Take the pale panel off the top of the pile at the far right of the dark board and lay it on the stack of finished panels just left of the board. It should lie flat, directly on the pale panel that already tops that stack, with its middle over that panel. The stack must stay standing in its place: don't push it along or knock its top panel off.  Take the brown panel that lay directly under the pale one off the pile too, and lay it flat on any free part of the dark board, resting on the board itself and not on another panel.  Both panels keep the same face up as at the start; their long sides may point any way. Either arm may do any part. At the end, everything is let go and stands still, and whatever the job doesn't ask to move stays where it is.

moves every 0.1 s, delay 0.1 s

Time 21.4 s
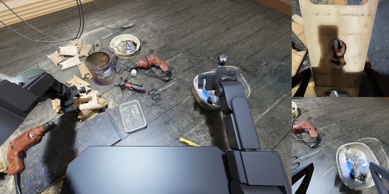C560 R575619347509555583599483500099e582607231 L405665333520598506529500404099e399570276

L505500504
L504500504
L504500504
L504500503
L504500503
L504500504
L504500504
L504500504
L504500504
L504500503
L504500503
L504500504
L504500503
L504500504
L504500504
L504500503500501499460
L504500503500501499460
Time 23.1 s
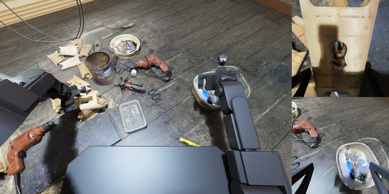C560 R575619347509555583599483500099e582607231 L406665334521598507529500404092e399570276

L502501503500500501460
L502501503500500501460
L503501503500500500460
L504501502500500499460
L503492501
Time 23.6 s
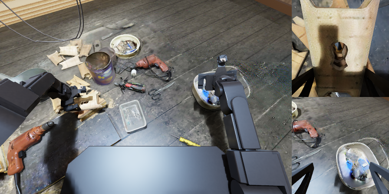C560 R575619347509555583599483500099e582607231 L406665334520598506529500404085e398570275

L501484500
L494475496502493499490
L482473487501486500490
L474476477501483500490
L473477476502481500490
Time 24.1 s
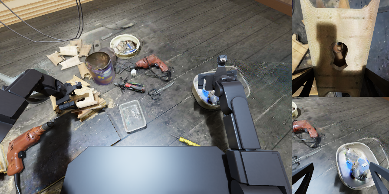C560 R575619347509555583599483500099e582607231 L403656331519598508542499409085e393571265

L473480477502482500490
L472483476502483500490
L480488484502489501490
L479490481501489501490
L477489480501485500490
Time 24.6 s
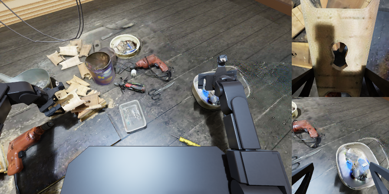C560 R575619347509555583599483500099e582607231 L392648321517598514566499425085e386576245

L477492480500489502490
L476492478500489501490
L477490480501485500490
L477493480500489502490
L477494479500489501490
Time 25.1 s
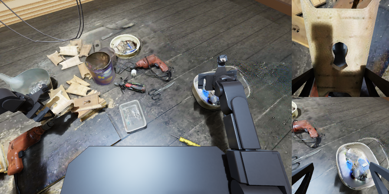C560 R575619347509555583599483500099e582607231 L380645310512598517584499445085e383575231

L476491480501485501490
L478493479500489502490
L478495478500489501490
L476493480501485500490
L478494480500489501490
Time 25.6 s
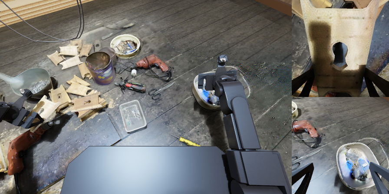C560 R575619347509555583599483500099e582607231 L371642303509598520594499465085e382574221

L478495479499489501490
L475493479500485501490
L478495481500488501490
L479497479500489501490
L476496479501485500490
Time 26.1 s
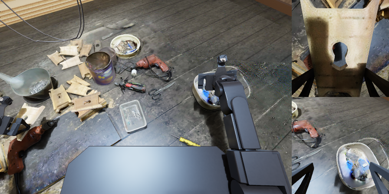C560 R575619347509555583599483500099e582607231 L360641293503598521599499488085e382573212

L480497480500488500490
L481500479500488500490
L477500477500485500490
L481502478499488500490
L483505477499487499490
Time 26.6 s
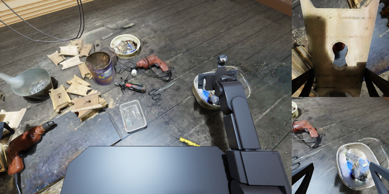C560 R575619347509555583599483500099e582607231 L349638285497598522599501511085e382572205

L478507473500483499490
L481508474499486499490
L482510473498486498490
L478508473500484498490
L481508475499487499490
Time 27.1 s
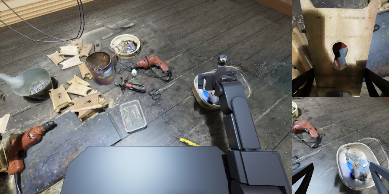C560 R575619347509555583599483500099e582607231 L337637275491597521593500536085e383572202

L481511472498486499490
L478511472499483499490
L481510475499486498490
L482513474499486498490
L478513473500483499490
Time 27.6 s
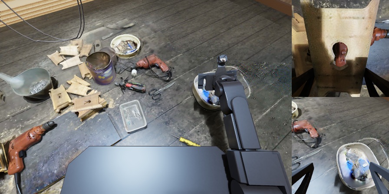C560 R575619347509555583599483500099e582607231 L328640266488598518584500554085e384572200

L481511478500486499490
L484514481500491499490
L482514486500492499490
L482513485500492499490
L486505492500495500490
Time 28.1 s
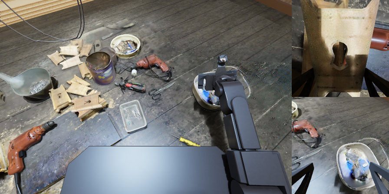C560 R575619347509555583599483500099e582607231 L320647256486598516572499569085e384572201

L490506495
L492509498
L492510496
L492508496
L493506497
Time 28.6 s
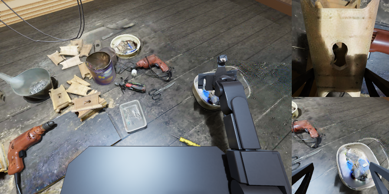C560 R575619347509555583599483500099e582607231 L317651254486598516570498571085e382571205

L494505499
L496506499
L497506500
L497505500
L497502501
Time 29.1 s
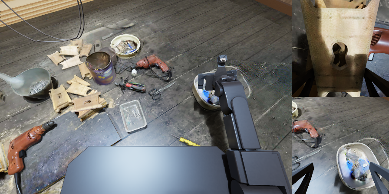C560 R575619347509555583599483500099e582607231 L316654253486598516570499571085e381571208

L498502500
L499502500
L499502500
L499502500
L499502499
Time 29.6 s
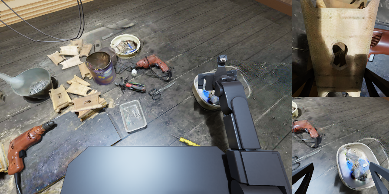C560 R575619347509555583599483500099e582607231 L315654253486598516570499571085e380571209

L500502499
L500502499
L500502500
L500502499
L500502499
L500502500
L500502499
L500502499
L500502499
L500502499
L500502499
L500502499
L500502500
hold
L500502499
L500502499
L500502499
L500502499
L500502499
L501502499500500500516
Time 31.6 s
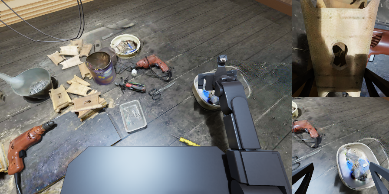C560 R575619347509555583599483500099e582607231 L315654253486598516570499571085e380570209

L500502500500500500516
L501502500500501500515
L501502500500500500505
hold
hold
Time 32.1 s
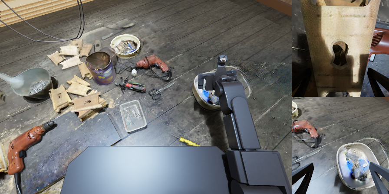C560 R575619347509555583599483500099e582607231 L315655253486598515570499571099e380570209

hold
L500500502
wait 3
L501492502
L502484502
L508476510501505501500
L518477513501508501500
L526482521502514500500
L529486525502518500500
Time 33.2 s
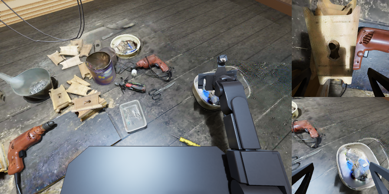C560 R575619347509555583599483500099e582607231 L318645256487598515574500567099e382570203

L520492518501513501500
L522496517500514500500
L529500517499517499500
L524501513499513500500
L524501515500513500500
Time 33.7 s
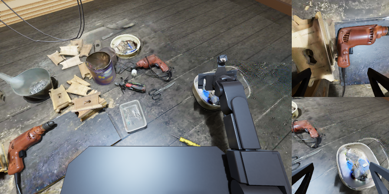C560 R575619347509555583599483500099e582607231 L328640267490598520589500546099e382571201

L529503517499516499500
L524504513499513499500
L524503517500513499500
L528502521500516500500
L523500520501513500500
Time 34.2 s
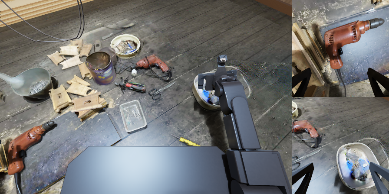C560 R575619347509555583599483500099e582607231 L339640274495598520597499525099e382571202

L523498524502513500500
L526500526501516500500
L521500523501514500500
L521499524501513500500
L523499524500516501500
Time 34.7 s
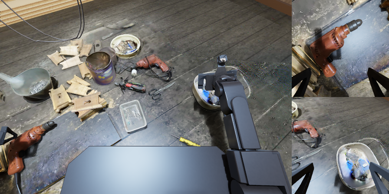C560 R575619347509555583599483500099e582607231 L350641283501598521600498502099e382572206

L519497523501513501500
L517496524502514501500
L521498525501517501500
L517498521501512501500
L517499521501512501500
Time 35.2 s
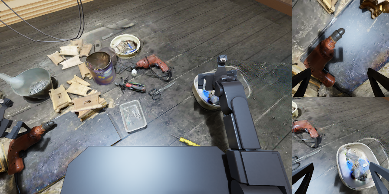C560 R575619347509555583599483500099e582607231 L361642293506598520597498477099e381572213

L522502522500516501500
L518500522501513500500
L516500521501512500500
L519505519499515501500
L516504518499511500500
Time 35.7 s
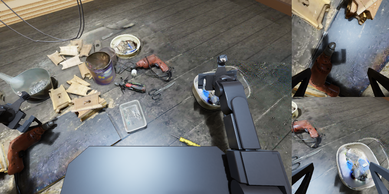C560 R575619347509555583599483500099e582607231 L373643303510598518587500451099e381573223

L518503520500511499500
L522508519499515500500
L519507517500511499500
L524508520501511498500
L526512519499515499500
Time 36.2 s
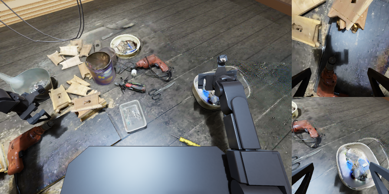C560 R575619347509555583599483500099e582607231 L380643312513598517576502435099e381573234

L524509518499511498500
L524508521500511498500
L524512519499515499500
L523510518499511498500
L525509520500511498500
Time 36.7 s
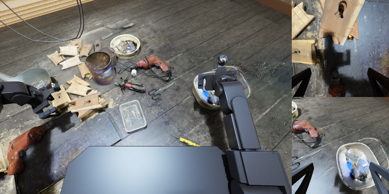C560 R575619347509555583599483500099e582607231 L390646321516598513558501418099e384573246

L525513518499515499500
L524510516499511499500
L524510518500511499500
L521514513499512499500
L520512515498511500500
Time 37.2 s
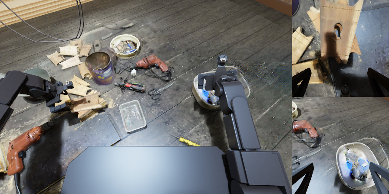C560 R575619347509555583599483500099e582607231 L399651329519598510539502408099e388571259

L516507510499506499500
L511509506499503499500
L508511504499503500500e506496514
L510510506499503500500
L512507507
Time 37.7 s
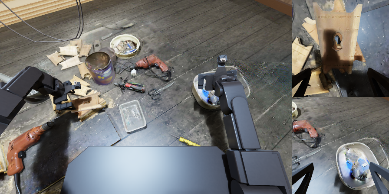C560 R575619347509555583599483500099e582607231 L404654333520598507529501404099e392569268

L509507505499502500500
L508508503
L507507504
L507508504
L507507504
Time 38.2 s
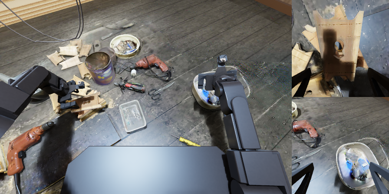C560 R575619347509555583599483500099e582607231 L407657335520598506527500404099e395568272

L506505503
L504503502
L503502501
L503502501
L503502501
L503502501
L503502501
L503502501
L503502501
L503502501
L502501501
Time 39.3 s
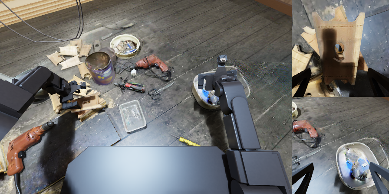C560 R575619347509555583599483500099e582607231 L408658335521598506527500404099e396569274

hold
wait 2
L498504500
L496508500
L496512499
L498514498
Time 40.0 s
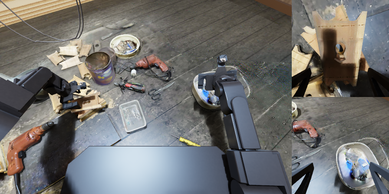C560 R575619347509555583599483500099e582607231 L408660336521598506526501404099e397568275

L499514498499499500500
L499513498
L499508498
L499507499
L500508499
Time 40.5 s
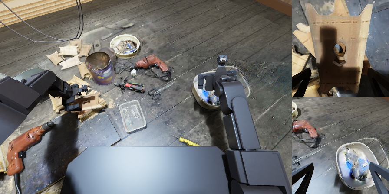C560 R575619347509555583599483500099e582607231 L407664335521598506527500404099e400569278

L500507499
L501507499
L500507500
L500507499
L500507499
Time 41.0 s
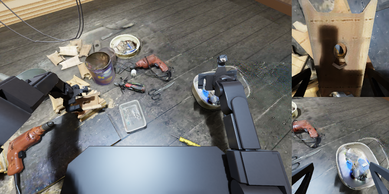C560 R575619347509555583599483500099e582607231 L407667335521598506527500404099e402569280

L500504500
L500502500
hold
hold
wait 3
L501501500500499500460
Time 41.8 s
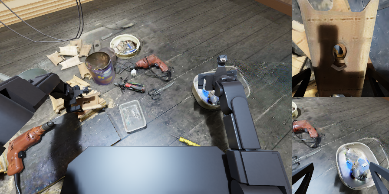C560 R575619347509555583599483500099e582607231 L407668335521598506527500404099e403569281

L500501500500499500460
L501501500501500499460
L502501500501500499460
L501502499500500499460
L501502499500500499460
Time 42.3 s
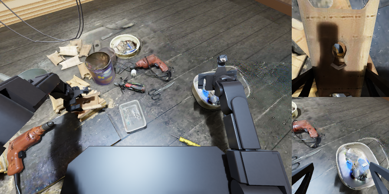C560 R575619347509555583599483500099e582607231 L407668335520598506527500404086e403569280

L499495496
L500487494
L500481486
L492481473
L491485464501500500490
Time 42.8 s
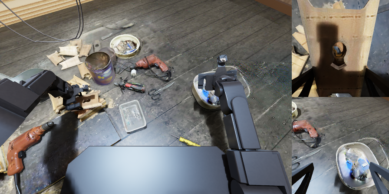C560 R575619347509555583599483500099e582607231 L408663333520598505528499404086e398570274

L494487464
L498490472502500499490
L496493469
L494494466
L491496458501500501490
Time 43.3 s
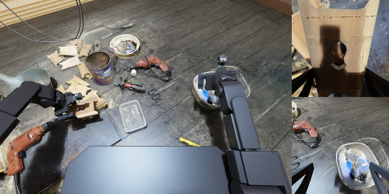C560 R575619347509555583599483500099e582607231 L407658318521598506530499405086e387573254

L491499457
L494501459500500501490
L495502460500499500490
L495501474
L493505473
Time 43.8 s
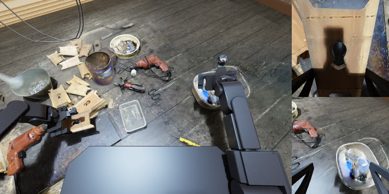C560 R575619347509555583599483500099e582607231 L405660299520598506533499405086e381572237

L494510473
L492515461499500501490
L492523460
L493526470499500502490
L495525478
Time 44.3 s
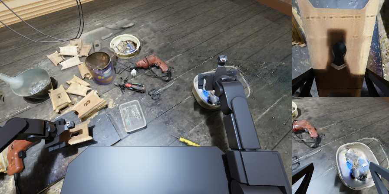C560 R575619347509555583599483500099e582607231 L403667288521597509534501406086e380572228

L496530478
L500532479497499500490
L501529483497499500490
L499518490
L498514493
